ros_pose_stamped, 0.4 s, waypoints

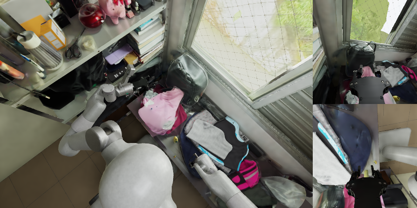R 269 -166 172, 0 0 -100, -99 12 0, 36. L 365 341 408, 94 -27 -21, -21 -94 29, 38. Camera 119 25 1201, 20 24 -95, 76 -65 0
right_pose: {position: {x: 0.2691, y: -0.1656, z: 0.1724}, orientation: {x: -0.662, y: 0.750, z: -0.002, w: 0.001}}
right_gripper: {position: 0.0357}
left_pose: {position: {x: 0.3645, y: 0.3408, z: 0.4078}, orientation: {x: 0.777, y: 0.007, z: 0.603, w: 0.180}}
left_gripper: {position: 0.0382}

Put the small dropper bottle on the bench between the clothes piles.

right_pose: {position: {x: 0.2692, y: -0.1656, z: 0.1725}, orientation: {x: -0.662, y: 0.750, z: -0.002, w: 0.001}}
right_gripper: {position: 0.0365}
left_pose: {position: {x: 0.3177, y: 0.4543, z: 0.5237}, orientation: {x: 0.768, y: 0.110, z: 0.625, w: 0.082}}
left_gripper: {position: 0.0376}
